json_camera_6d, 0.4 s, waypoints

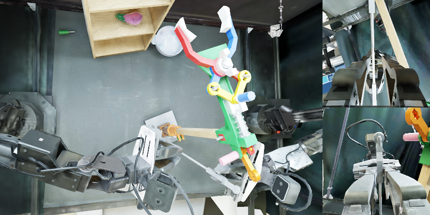R 118 140 450, -76 -6 -65, 23 -96 -18, 9. L 36 107 497, 77 0 63, 19 -96 -23, 18. Camera 850, 26 -7 -96
{"right": {"position": [0.118, 0.140, 0.450], "rotation": [0.608, 0.285, -0.741, 0.230, -0.957, -0.179], "gripper": 0.009}, "left": {"position": [0.036, 0.107, 0.497], "rotation": [-0.603, -0.296, 0.741, 0.189, -0.955, -0.228], "gripper": 0.018}}

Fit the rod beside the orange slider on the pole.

{"right": {"position": [0.119, 0.147, 0.450], "rotation": [0.616, 0.239, -0.750, 0.180, -0.970, -0.162], "gripper": 0.000}, "left": {"position": [0.005, 0.109, 0.478], "rotation": [-0.606, -0.310, 0.733, 0.207, -0.951, -0.231], "gripper": 0.020}}
